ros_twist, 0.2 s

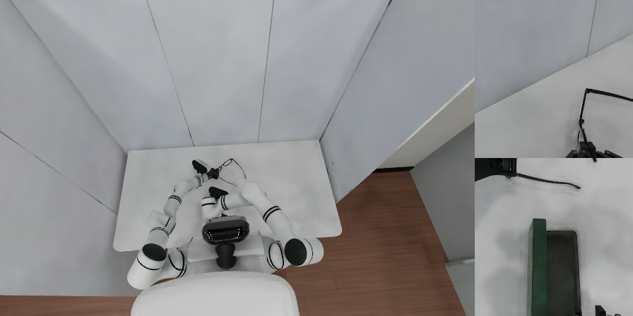R 267 42 59, 15 -8 -98, -41 -91 1, 21. L 539 50 51, 58 -49 -65, -65 -76 -1, 2. Camera -107 -34 1363, 48 -3 -88, -7 -100 -1

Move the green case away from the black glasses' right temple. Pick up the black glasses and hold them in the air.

right_twist: {linear: {x: 0.000, y: 0.000, z: 0.000}, angular: {x: 0.00, y: 0.00, z: 0.00}}
right_gripper: {position: 0.022}
left_twist: {linear: {x: 0.000, y: -0.002, z: 0.002}, angular: {x: -0.03, y: -0.01, z: 0.04}}
left_gripper: {position: 0.000}
